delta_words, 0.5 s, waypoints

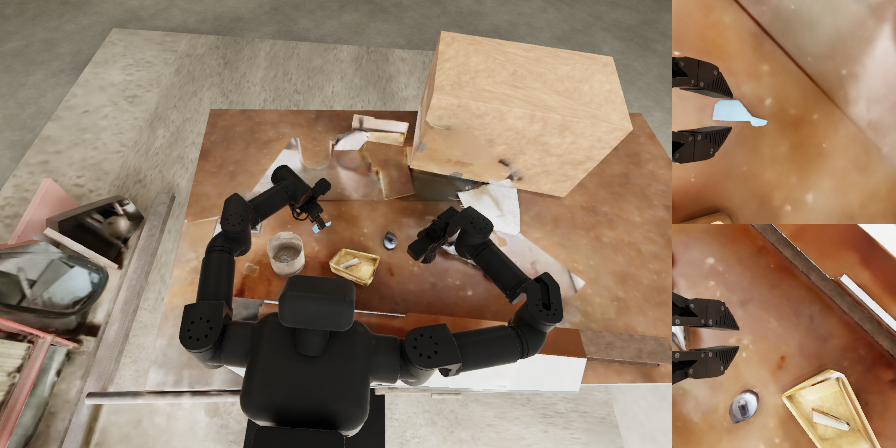R 334 1136 534, 0 100 0, -63 0 78, 21. L -47 1249 735, 15 98 13, 68 0 -73, 38. Camera 1297, 2 86 51, 100 -2 0

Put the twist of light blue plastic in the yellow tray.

R right 0 tipaway 0 open 1 L right 2 down 14 away 5 tipaway 0 open 6
